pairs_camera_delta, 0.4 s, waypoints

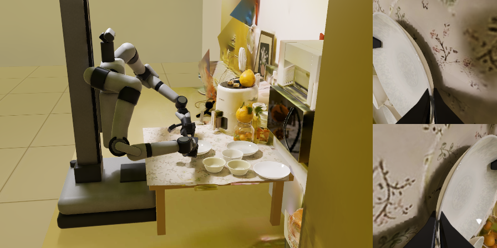R 31 149 1924, 14 44 89, 16 -89 42, 4. L 23 96 2061, 20 90 -38, -22 42 88, 3. Camera 825, 0 -94 -34

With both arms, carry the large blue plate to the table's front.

R: position x=-14 y=-50 z=-8 rotation rx=+0.5 ry=+0.2 rz=-0.8 grip=-4 | L: position x=-14 y=-51 z=-9 rotation rx=+0.2 ry=-0.1 rz=-0.3 grip=-3
